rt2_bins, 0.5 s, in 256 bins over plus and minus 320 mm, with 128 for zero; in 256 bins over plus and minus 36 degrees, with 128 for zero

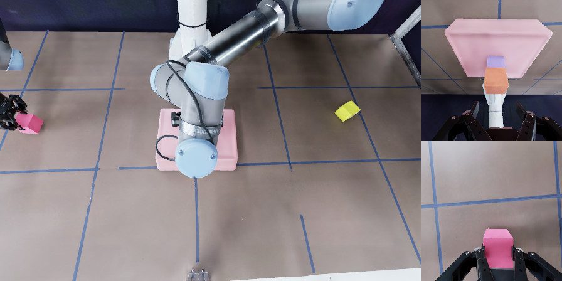R 407 -689 55, 0 -1 -100, -100 9 0, 55. L 505 7 258, -75 3 -67, -3 -100 -1, 88. Camera 857 1 807, -41 7 -91, 6 100 5

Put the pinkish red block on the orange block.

0 128 128 130 128 128 128 213 128 128 134 128 128 128 1
